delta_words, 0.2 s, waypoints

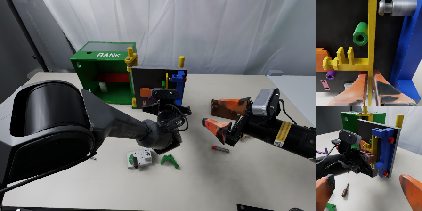R 163 290 271, -70 24 67, 69 3 72, 99. L 30 375 417, 3 25 97, 100 1 -4, 6. Camera 481, 0 70 72, 100 0 0

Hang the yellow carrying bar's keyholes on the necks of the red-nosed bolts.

R right 0 tipaway 0 open 1 L right 2 away 6 tipaway 0 close 6
